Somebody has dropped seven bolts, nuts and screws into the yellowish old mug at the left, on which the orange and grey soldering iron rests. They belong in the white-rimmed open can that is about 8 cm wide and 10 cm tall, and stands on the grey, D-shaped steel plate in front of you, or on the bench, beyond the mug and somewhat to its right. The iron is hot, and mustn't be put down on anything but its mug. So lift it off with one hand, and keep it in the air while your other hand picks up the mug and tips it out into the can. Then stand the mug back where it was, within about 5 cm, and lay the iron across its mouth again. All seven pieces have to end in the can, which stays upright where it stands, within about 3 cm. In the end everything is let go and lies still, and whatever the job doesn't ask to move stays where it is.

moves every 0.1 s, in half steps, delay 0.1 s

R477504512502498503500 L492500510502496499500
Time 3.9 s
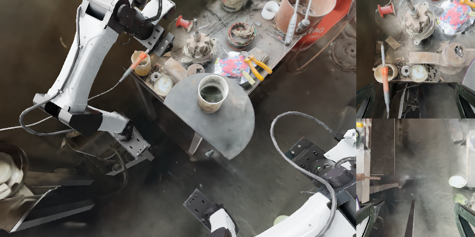C573 R587639263530589535574502432098 L486636357533587537574501433098

R453508523507496507500 L486500519502494499500
R432508531511494510500 L475502532503490498500
R423498532515496509500 L470502543505486497500
R419492537518496510500 L468504546505488497500
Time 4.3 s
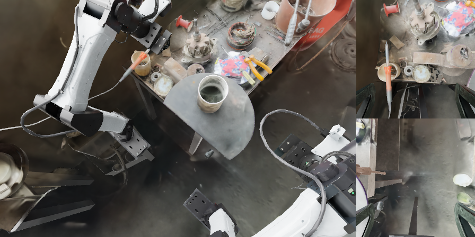C573 R578643267523590537577506436098 L482636360531586541579501438098

R417496538520498513500 L468504546504488495500
R417498538520498516500 L471506547504490495500
R418498535520498516500 L472506546504490495500
R417496533519498519500 L471508544503490493500
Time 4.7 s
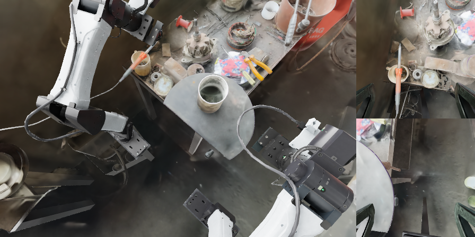C573 R565644274516589543580515441098 L475637368528584547584502446098

R416496532519498519500 L468508544503490493500
R414494533519498519500 L467508545503490493500
R413494531517498520500 L469508545504492495500
R414492528516500521500 L470508543504492495500
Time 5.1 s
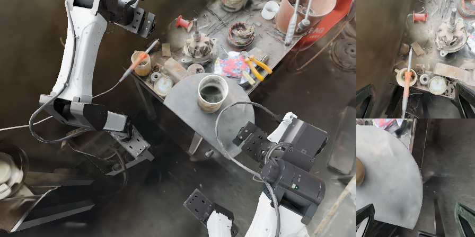C573 R553645279508587549581523447098 L469637374526582551588502453098

R416492527516500521500 L471508540504494495500
R418490528514500522495 L475508535503494493500
R420490527514500522495 L480506532501496494500
R421492529514502522500 L485506526501498494500
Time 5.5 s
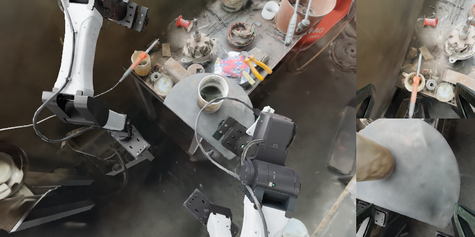C573 R537645285496583555581535454094 L463638380523581554591501460098

R423492527511502521500 L489504524502498496500
R424492526510502520500 L495500515
R427492530510502520500 L499500510
R429496533506504517500 L501502509
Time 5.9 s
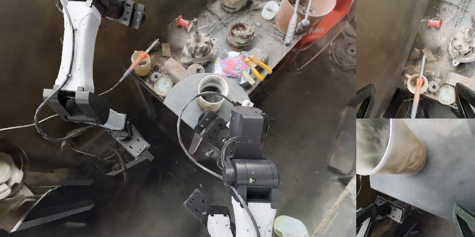C573 R523644290484578560579546461094 L462639382523580555592500461098

R431498537505506516500 L501500509
R433500540505506516500 L503502508
R435498539505508516500 L504500510
R437498540504508514500 L503500508
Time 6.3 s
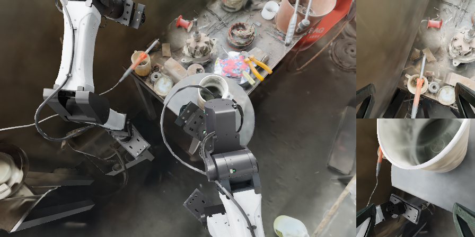C573 R511644296477575563577553464094 L462639382523580555592500461098

R437496542503508512500 L500500504
R437490547505508511500
R437480549507508512500
R438466556510508512500
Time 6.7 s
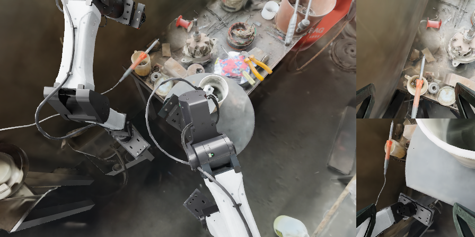C573 R498647303472574561574557464094 L462639383524580555592499460098

R439458557513508513500
R440462562512508511495
R440466562510508512495
R441472563509510511500
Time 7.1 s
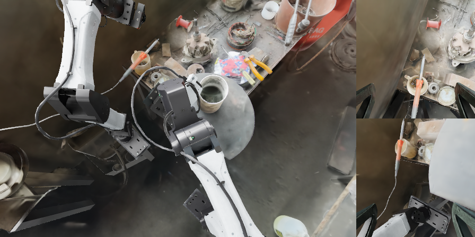C573 R487646312469571563571561465090 L462639383524580555592499460098

R442474565509510511500
R443482567509510511500
R446486567509508511500
R450496567508508509500
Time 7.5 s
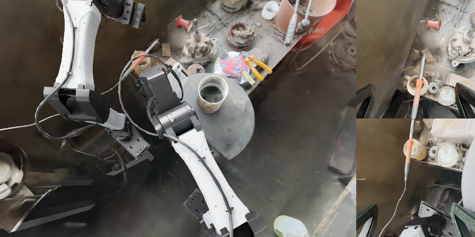C573 R477649322468570564568564464090 L462639383524580555592499460098

R450500567507508507500
R453508565504508507500
R455512564505508508500
R460518563505508508500
